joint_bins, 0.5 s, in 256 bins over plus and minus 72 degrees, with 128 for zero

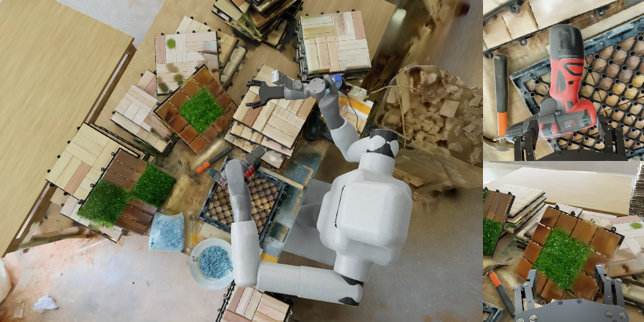R joints -1 8 35 -125 -7 48 55, 469 -332 311, 93 25 -26, 26 -97 0, 72. L joints -85 10 92 -77 -8 40 -78, 421 -48 158, -3 -11 -99, -89 45 -2, 72. Camera 364 106 1470, 5 -16 -99, -96 -29 0

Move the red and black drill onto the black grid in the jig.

128 128 128 128 128 128 128 255 120 120 139 135 115 122 132 255
